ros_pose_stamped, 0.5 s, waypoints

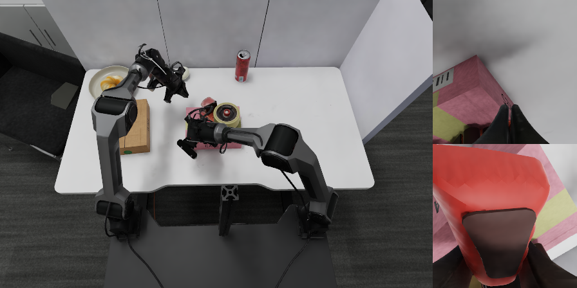R 299 57 87, 49 -4 -87, 61 73 31, 32. L 450 130 115, 4 -44 -90, 90 -37 22, 0. Camera -187 14 934, 46 -1 -89, 0 -100 1
right_pose: {position: {x: 0.2985, y: 0.0566, z: 0.0875}, orientation: {x: 0.359, y: 0.899, z: 0.074, w: 0.241}}
right_gripper: {position: 0.0322}
left_pose: {position: {x: 0.4497, y: 0.1301, z: 0.1151}, orientation: {x: 0.820, y: 0.526, z: -0.101, w: 0.200}}
left_gripper: {position: 0.0000}

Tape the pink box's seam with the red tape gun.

right_pose: {position: {x: 0.2988, y: 0.0625, z: 0.0813}, orientation: {x: 0.359, y: 0.898, z: 0.090, w: 0.238}}
right_gripper: {position: 0.0521}
left_pose: {position: {x: 0.4498, y: 0.1306, z: 0.1149}, orientation: {x: 0.821, y: 0.523, z: -0.102, w: 0.202}}
